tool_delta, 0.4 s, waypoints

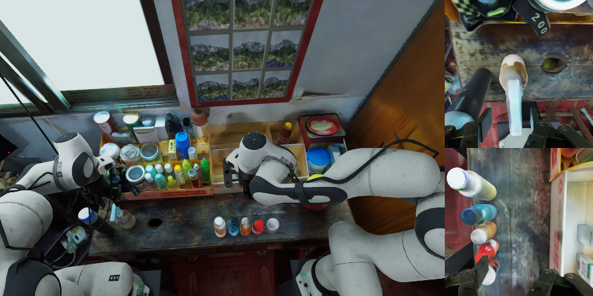R 80 943 408, -1 100 -1, -7 1 100, 62. L -466 958 365, 9 96 -25, 99 -7 9, 52. Camera 1179, -1 83 55, 100 2 0

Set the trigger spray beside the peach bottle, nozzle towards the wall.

R491510501499496500499 L499500500500500500500
